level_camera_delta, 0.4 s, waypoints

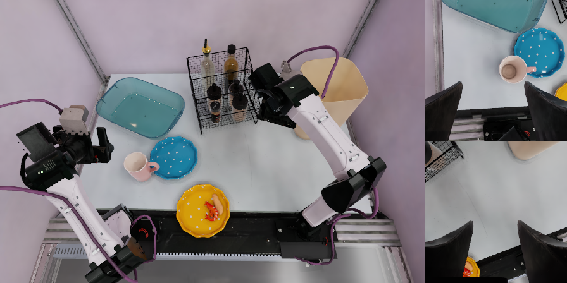R 182 672 484, 28 79 54, 92 -6 -39, 62. L -373 654 387, 7 58 81, 100 -1 -9, 86. Camera 943, -3 86 52, 100 4 0

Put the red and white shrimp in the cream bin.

R397582398480489511501 L500500500500500500500
